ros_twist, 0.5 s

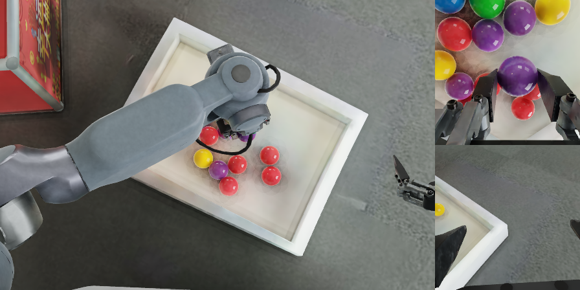R 310 -340 240, 79 21 -58, 27 -96 1, 101. L 357 -53 98, -1 -9 -100, 40 -91 8, 38. Camera 122 -8 1188, 19 1 -98, 4 -100 0

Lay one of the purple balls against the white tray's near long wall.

right_twist: {linear: {x: 0.000, y: 0.000, z: 0.000}, angular: {x: 0.00, y: 0.00, z: 0.00}}
right_gripper: {position: 0.101}
left_twist: {linear: {x: -0.078, y: 0.098, z: 0.013}, angular: {x: 0.00, y: 0.01, z: -0.65}}
left_gripper: {position: 0.033}
